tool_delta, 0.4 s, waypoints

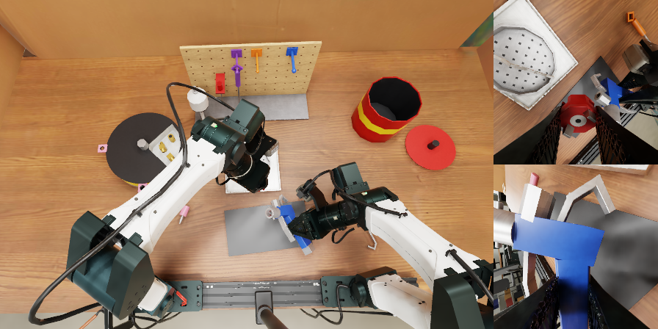R 113 738 91, -71 69 -14, 60 70 40, 28. L 17 662 193, 37 92 -8, 74 -35 -57, 37. Camera 801, -1 94 34, 100 1 0

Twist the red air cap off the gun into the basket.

R500500500500500500472 L574450522532472547463
